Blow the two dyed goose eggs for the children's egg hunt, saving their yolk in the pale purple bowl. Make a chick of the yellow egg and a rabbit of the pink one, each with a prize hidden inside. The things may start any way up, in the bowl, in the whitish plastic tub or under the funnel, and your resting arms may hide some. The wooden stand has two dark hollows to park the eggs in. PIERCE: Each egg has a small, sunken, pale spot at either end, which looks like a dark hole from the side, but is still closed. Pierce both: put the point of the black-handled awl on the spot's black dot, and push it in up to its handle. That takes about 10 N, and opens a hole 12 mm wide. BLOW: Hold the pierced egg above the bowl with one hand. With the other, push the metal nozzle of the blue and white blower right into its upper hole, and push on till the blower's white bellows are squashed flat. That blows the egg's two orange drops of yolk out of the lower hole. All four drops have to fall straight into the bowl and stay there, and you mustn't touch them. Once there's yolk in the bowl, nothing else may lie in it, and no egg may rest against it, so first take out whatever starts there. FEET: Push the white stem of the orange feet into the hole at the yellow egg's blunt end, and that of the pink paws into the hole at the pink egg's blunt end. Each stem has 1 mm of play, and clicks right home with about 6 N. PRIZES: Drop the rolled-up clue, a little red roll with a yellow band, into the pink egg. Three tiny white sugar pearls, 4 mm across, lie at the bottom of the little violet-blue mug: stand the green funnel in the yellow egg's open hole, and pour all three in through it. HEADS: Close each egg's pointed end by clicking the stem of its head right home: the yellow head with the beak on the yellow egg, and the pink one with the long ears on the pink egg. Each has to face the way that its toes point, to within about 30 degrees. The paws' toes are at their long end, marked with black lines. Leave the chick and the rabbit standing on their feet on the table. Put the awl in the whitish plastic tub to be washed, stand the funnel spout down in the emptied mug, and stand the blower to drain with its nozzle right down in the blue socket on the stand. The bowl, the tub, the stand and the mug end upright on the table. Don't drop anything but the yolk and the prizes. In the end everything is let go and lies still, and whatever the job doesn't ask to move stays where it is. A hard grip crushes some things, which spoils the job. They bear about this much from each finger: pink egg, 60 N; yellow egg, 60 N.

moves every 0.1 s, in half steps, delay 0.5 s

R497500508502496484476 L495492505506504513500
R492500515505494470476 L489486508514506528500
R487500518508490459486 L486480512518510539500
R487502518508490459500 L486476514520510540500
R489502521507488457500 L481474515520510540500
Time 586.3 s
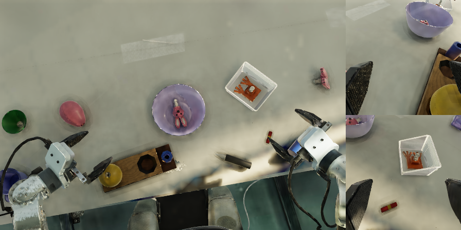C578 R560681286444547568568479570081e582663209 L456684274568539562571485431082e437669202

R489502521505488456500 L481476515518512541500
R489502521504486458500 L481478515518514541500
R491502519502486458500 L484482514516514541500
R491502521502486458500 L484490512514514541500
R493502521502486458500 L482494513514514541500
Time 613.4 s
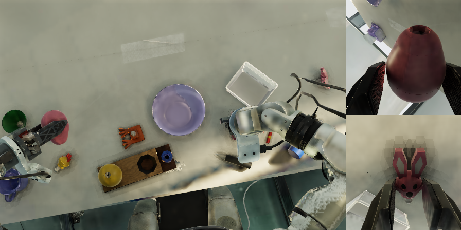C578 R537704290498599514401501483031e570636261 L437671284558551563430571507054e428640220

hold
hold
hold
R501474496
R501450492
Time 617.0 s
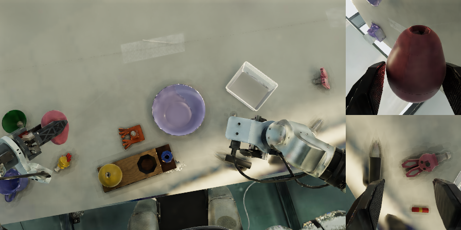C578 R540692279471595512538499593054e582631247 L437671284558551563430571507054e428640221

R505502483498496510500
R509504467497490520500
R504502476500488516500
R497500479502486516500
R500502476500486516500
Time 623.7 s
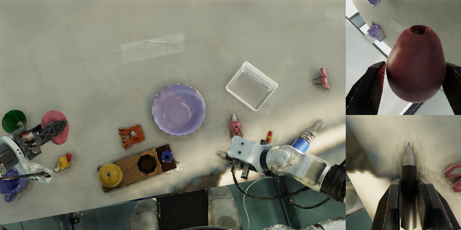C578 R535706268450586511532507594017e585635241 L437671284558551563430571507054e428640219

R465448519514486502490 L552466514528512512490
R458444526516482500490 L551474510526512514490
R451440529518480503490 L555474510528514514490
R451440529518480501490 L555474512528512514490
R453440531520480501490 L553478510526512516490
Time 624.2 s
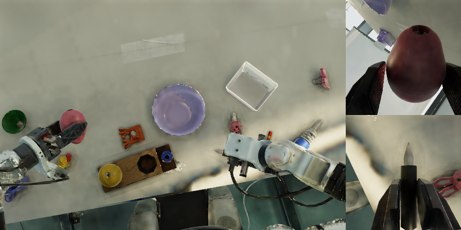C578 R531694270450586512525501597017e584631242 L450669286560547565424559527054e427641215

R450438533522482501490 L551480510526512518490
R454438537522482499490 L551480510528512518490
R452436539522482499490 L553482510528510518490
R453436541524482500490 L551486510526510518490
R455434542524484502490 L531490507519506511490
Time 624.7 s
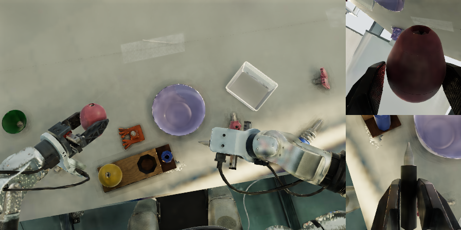C578 R520683275447584513508489599017e581631248 L461665287562542567422545544054e427642214

R453432543524484502490 L512496504509502505490
R451432543524484502490e461488532
R451434543526482500490
R453430543528484500490
R453426545528484502490
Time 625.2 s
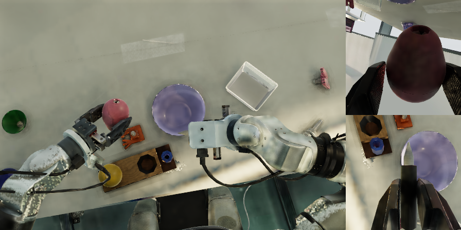C578 R510671281445582515491476597017e573629257 L472661289563537568423528557054e427645216

R451432541526482502490
R449430543526482502490
R449428541526482502490
R451428541526482500490
R451426541528482500490
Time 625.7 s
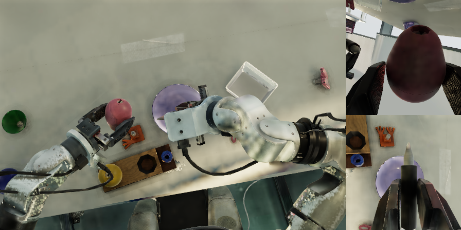C578 R499658288444580520476462589017e564626264 L472661289563537569422526557054e427645217

R452426539528482500490
R469448530520488503490
R487468518531472495490
R497478508545452487490
R497482504556436480490
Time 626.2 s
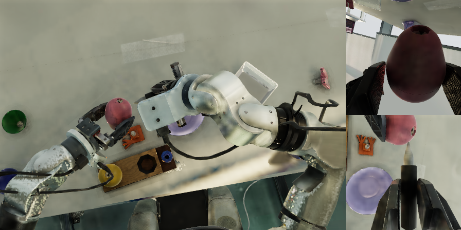C578 R487646295442578523463449578017e555621266 L472661289563536569422526557054e427645217

R497484504560432479490
R498486502560432479490
R500486502560432479490
R500486502558432478490e489506504
R498486502558432478490e481504505
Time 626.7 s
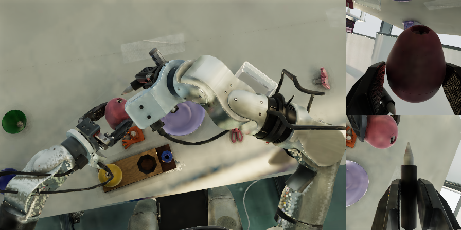C578 R483642298441577525441438551017e551619267 L472661289563536569422526557054e427645217

R478484509549448485490
R467482519535466493490
R465480519522480499490
R471482518518486503490
R474488512516490502490
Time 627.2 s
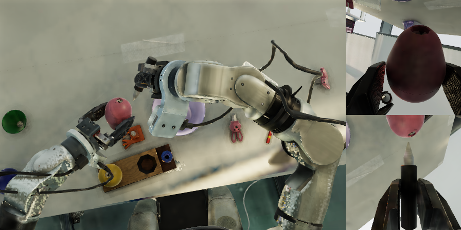C578 R483642299441577526419443486017e549620268 L472661289563536569422526557054e427645217

R475490506514490502490
R481486503510492503490
R488488498506496503490
R491492495506496503490
R487494490506496503490
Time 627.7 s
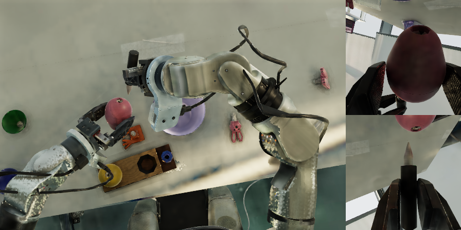C578 R477643302440575529421451462017e542620269 L472661289563536569422526557054e427645217

R489498490
R491498491
R493494493
R494488497
R496486499
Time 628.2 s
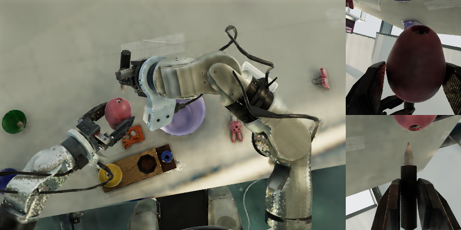C578 R474644302440574530422454458017e539621269 L472661289563536569422526557054e427645217

R498486500
R496486497
R496486497
R496486497
R496486497
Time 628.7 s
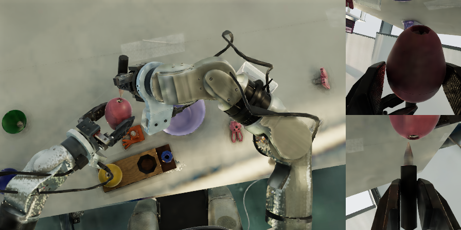C578 R474646301440574530422454457017e540622269 L472661289563536569422526557054e427645217

R496486497
R496486497
R496486497
R498490498
R498492498
R498492498
R496492497
R496492497
R498492498
R496492497
R496494497
R498492498
R496494497
R496494497
R498494498
R498494498
R498494498
R497496491
R498500488
R496502487500500500490
R497502491
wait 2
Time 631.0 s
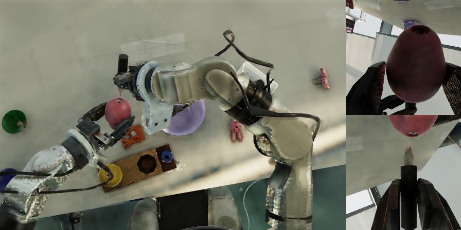C578 R474645301439573531423453457017e540622269 L472661289563536569422526557054e427645217

hold
hold
R498500498496498497490
R498498498493494493490
R500498500495496493490
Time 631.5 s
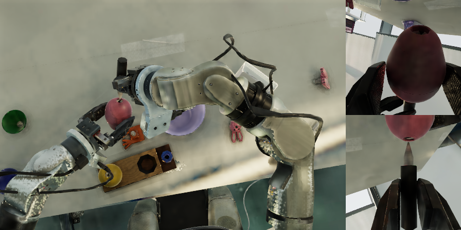C578 R473645300439573531423454457017e541621269 L472661289563536569422526557054e427645217

hold
hold
hold
hold
hold
hold
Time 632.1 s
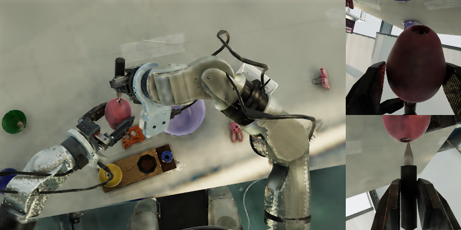C578 R473645299440575527423454456017e538621269 L472661289563536569422526557054e427645217

hold
R498502500
R498504498
R497506495
R497508493
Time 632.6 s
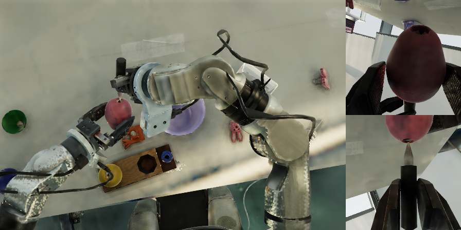C578 R473645299441576527422455456017e538621269 L472661289563536569422526557054e427645217

R499514494
R501518494
R498522490
R496524485
R495528481500496498490
R493530477498494498490 L500494502
R491530476496490497490 L501482506507500497490
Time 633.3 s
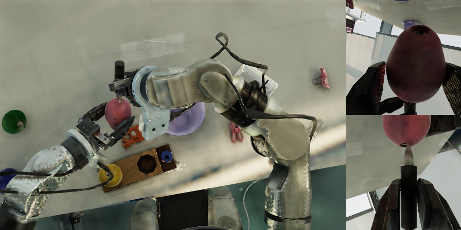C578 R472646298440575527422454457017e539621269 L472661289563536569422526557054e427645217

R490530474495488495490 L502472510510500498490
R490530472495488495490 L502464514515500496490
R494528475495490493490 L502466512515500496490
R491522478496490497490 L503474509510500498490
R491520478496490497490 L503472509511500496490
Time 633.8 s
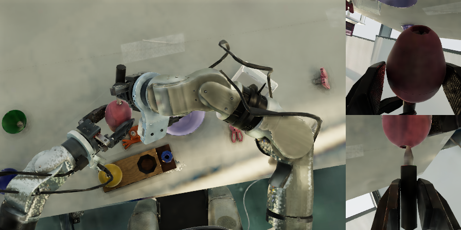C578 R472649297440575530422454459017e541623269 L472663288562539568422527556054e427646216

R491522476495488495490 L502466512513498496490
R492524474495488495490 L502462512515498496490
R492524474495488495490 L502464512515500496490
R492524474495488495490 L502464512515500494490
R492524474495488495490 L502464510513500494490
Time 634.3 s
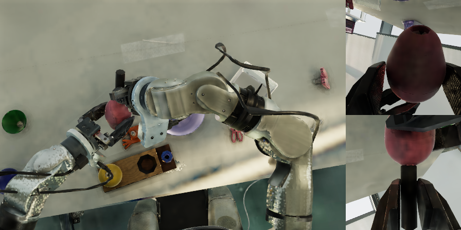C578 R472651296441576528422455458017e541624270 L472661289563536569422525558054e428646217

R492524474495488495490 L504464511513500496490
R492524474495488495490 L504464511513500496490
R492524474495488495490 L502464510513500496490
R492524472495486495490 L505464509513500494490
R492524472495488495490 L505464509513500494490
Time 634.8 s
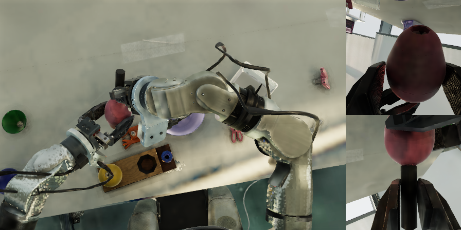C578 R472651296441576528422454458017e541624270 L472661290562536569422525557054e428646217

R495518479497490495490 L503476505509500495490
R498510488498494498490 L502486502505500497490
R499502492500496500490 L500496498500500498490
R502496498502498502490 L501506496498500500490
R501488504 L498516488
R502476512 L495526481
R505468521 L491536476
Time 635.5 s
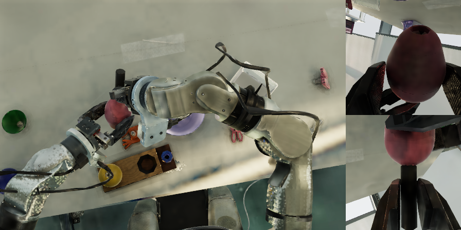C578 R472651296441576528422454458017e541624270 L472661289562536569422525557054e428646217

R506464525 L491534476
R504478515 L498516486
R501490506 L501506492
L503500496476488474490
L501504496448474445490
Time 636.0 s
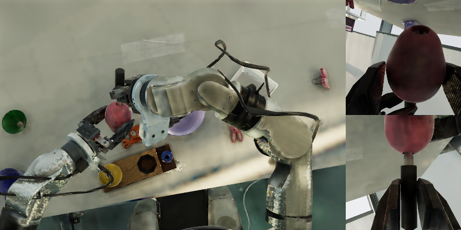C578 R473648298441576528422455456017e540623269 L471665287562536569422527556054e427646214

L503506494427466422490
L505508491424464418490
R498498500 L508510489422464415490
R500498500 L508506489424464416490
L507506491424464414490
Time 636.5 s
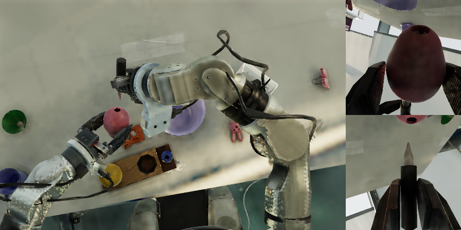C578 R473645300441576528422455456017e539621269 L470666286561535571422541547054e427647211

L507504493426464414490
L507502493426462414490
L509500493426462414490
L511500492426464414490
L511498492428466414490
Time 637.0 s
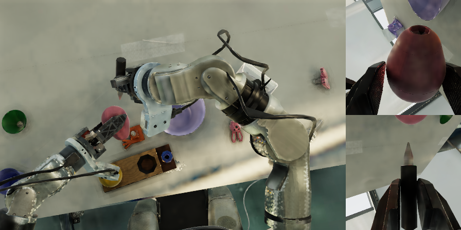C578 R473645299440575527423455456017e539621269 L470666286561536571458590490054e428648212

L511498492428464414490
L511496492428464414490
L511494494430464416490
L509494495430462416490e502510498
R496496485514500504490 L509496495430462416490e502512500
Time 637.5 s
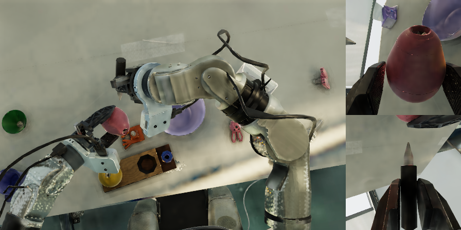C578 R473645299440575527423454456017e539621269 L469667286560537571526575439054e428648210

R494492471529502510490 L509492495432462415490
R490494458539500512490 L502496490454486459490
R487492455542500515490 L490500488476508498490
R488492470529500510490 L489500492494514513490
R489494476525500510490 L487508492496516516490
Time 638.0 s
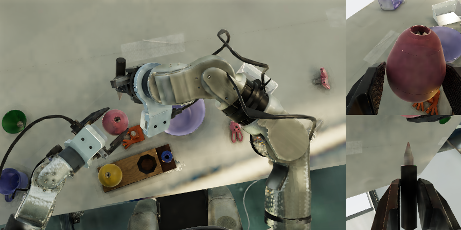C578 R473644299439574528423454456017e540621269 L469668286560538570574505433054e427647210

R491498480523502510490 L487510492497520518490
R493502483521500509490 L485508494499520520490
R496504489515502508490 L487510494500516516490
R497508495510502503490 L489508494500514512490
R496512497508502503490 L491504495500514510490
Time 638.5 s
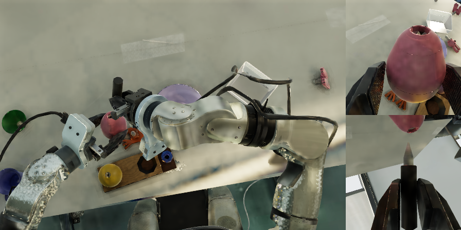C578 R471644291434562544426460445017e547624269 L469669283564547561575482436054e427645212

R495514495506500503490 L490502497500512510490
R495516495506500503490 L490502497500512510490
R494512497 L492504497500510510490
R496506499 L494502499501508506490
hold
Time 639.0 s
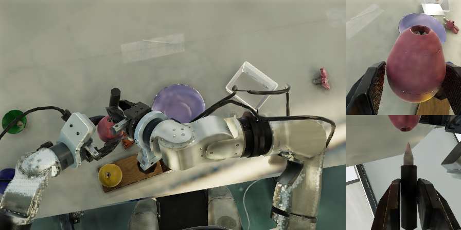C578 R470645288432554549428462442017e547627270 L466670281565555552567489427054e427643214

hold
hold
L502496502
L502494502
L500496500
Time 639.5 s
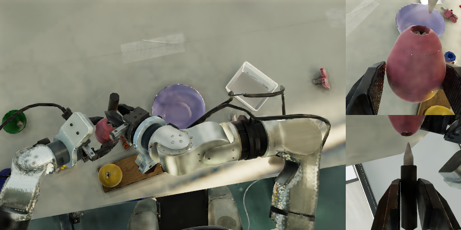C578 R469647287431553550428462441017e547628270 L465671281565560547563491423054e427642215

hold
hold
L502496502
hold
hold
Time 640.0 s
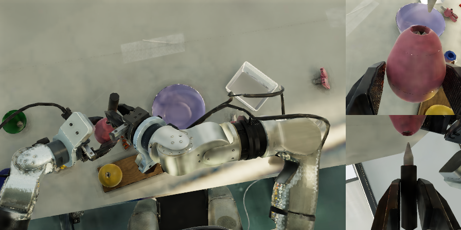C578 R469647287431552550428463441017e547629270 L465671281565559547563492423054e427642215

hold
hold
R498506500
R494510501
R491512503
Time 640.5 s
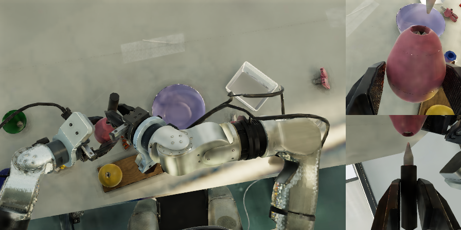C578 R469647287431552550428463441017e547629270 L465671281565559547563492422054e427642215

R493506503
R499502504
hold
hold
hold
R500500502
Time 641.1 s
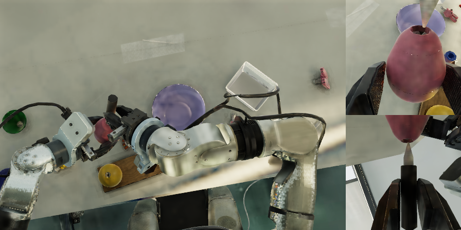C578 R468649287431553550429463441017e546630271 L465671281566559547563492422054e427642215

R500504500
R498508500
R497510495
R495514493
R495518493
R495522493
R493528491
R494532487497498495490 L504490503507502497490
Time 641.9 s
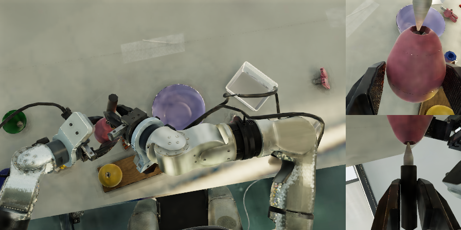C578 R468651287431552550428462441017e546631271 L465671281566559547563492422054e427642215

R496534483495496493490 L509480505509504495490
R498528486497496493490 L507478507509502497490
R498524486497494493490 L507478507509502497490
R498526484495494491490 L507478507509502497490
R499528482493494491490 L509476507510502498490
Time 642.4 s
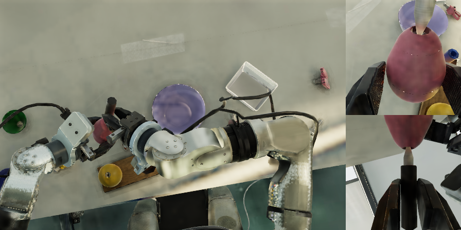C578 R466654286431551552428461442017e545633271 L464672281565560547564492423054e427642215

R501532482494494489490 L511472508511502496490
R501534482492492489490 L511470510513504496490
R501536480492492489490 L511468510513504494490
R501536480492492489490 L511470510513504496490
R501534480492494489490 L511470508513504496490
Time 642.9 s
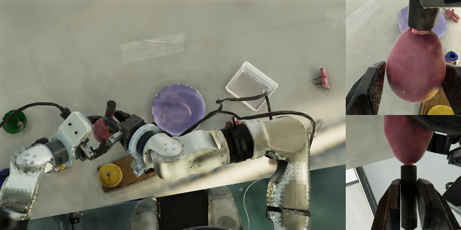C578 R466655285431551551428462442017e544634271 L464671281565559548563493423054e427642215

R503534480492494489490 L511470508513504496490
R503534480492494489490 L511468508513504496490
R503534480494492489490 L513468510513504496490
R503534480494492489490 L513468510513504496490
R503534480494492489490 L513468510513504496490
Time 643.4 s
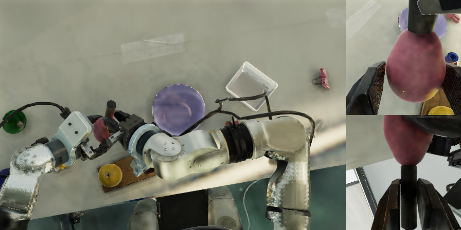C578 R466655286431552551428461442017e544634271 L464671282565559548563493423054e427642215

R501534480494494489490 L513468508513504496490
R503534480494494489490 L513468508513504496490
R502524486495496491490 L509478505509504495490
R503514490497496493490 L506488501505504497490
R505504497501498496490 L502496498500502498490
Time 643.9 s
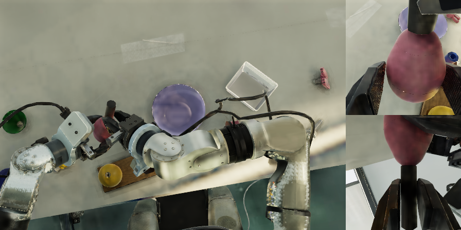C578 R466655286431552551428461442017e544634271 L464671282565559548564493423054e427642215

R502496500502500500490 L499504496498500500490
R506482503 L495516493
R509470507 L491530491
R512458512 L486542488
R512452516 L482548487
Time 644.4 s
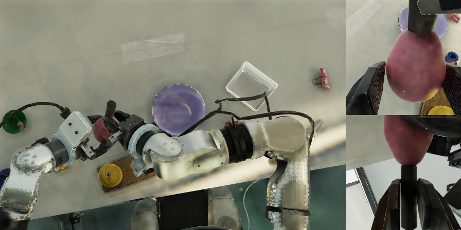C578 R466656285431552551428462442017e544634271 L465671281565559548563493423054e427642215

R505470505 L503530466488506500490
R500484500 L521516442476514496490
R498494498 L525506445476514496490
R500494500 L525496445471514492490
R498494500 L521490441467516491490
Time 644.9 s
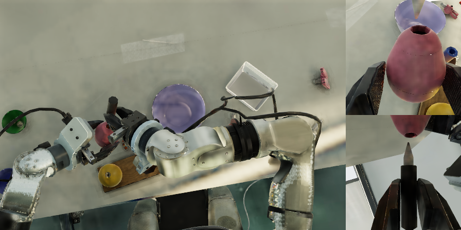C578 R468650287432552551428463441017e546632271 L464676279566558547563492422054e427642213

R498494500 L502468450463522490490
R500494500 L485448465463526488490
R498494498 L464442486465522489490
R498494498 L451454489461518490490
R498494498 L461476492470508495490
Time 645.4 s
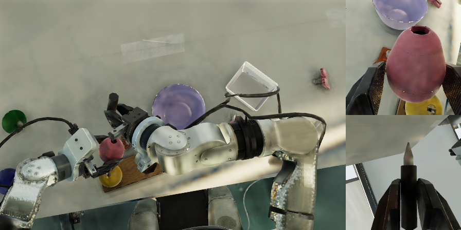C578 R468649287431552551428463441017e546630271 L467677268572562530554478419054e427640212

R498494498 L479502495482502499490
R498494498 L496516497492500499490
R500494498 L520534503508496501490
R500496500 L538554504517492505490
L542544500518494503490e496496473
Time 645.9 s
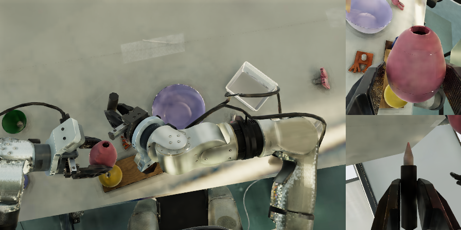C578 R468649287432552551428463441017e546630271 L464662266581558504533460414054e428639218

L546538505524494504490e497494477
L548550505524490504490
L551556500520492503490
L546552503517494505490
L542558500513496506490
